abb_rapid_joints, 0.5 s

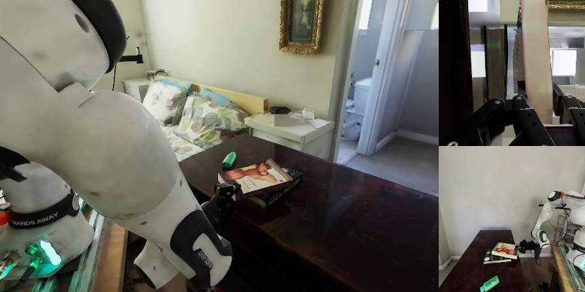R joints -68 59 32 -142 99 115 -109, 457 68 64, 77 64 0, 0 0 100, 30. Camera 280 -536 520, 19 88 -43, 97 -24 -6
MoveAbsJ [-67.7,58.6,31.8,-142.3,99.0,114.9,-108.9], vmax, fine, tool0;
g_MoveTo 30.3;

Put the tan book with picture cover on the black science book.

MoveAbsJ [-65.2,59.5,32.0,-140.8,101.8,116.4,-109.6], vmax, fine, tool0;
g_MoveTo 46.5;
